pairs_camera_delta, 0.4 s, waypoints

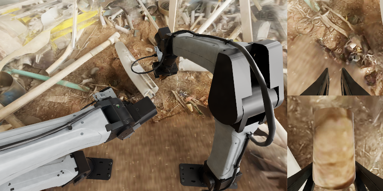R 95 -105 606, -3 27 96, 97 -21 9, 57. L -119 57 474, -36 -15 92, 82 -51 24, 21. Camera 544, -1 -46 -89

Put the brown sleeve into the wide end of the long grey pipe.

R: position x=+45 y=+128 z=-105 rotation rx=+1.8 ry=-8.4 rz=-13.9 grip=-13 | L: position x=+0 y=+0 z=+0 rotation rx=+0.1 ry=+0.0 rz=+0.0 grip=-1
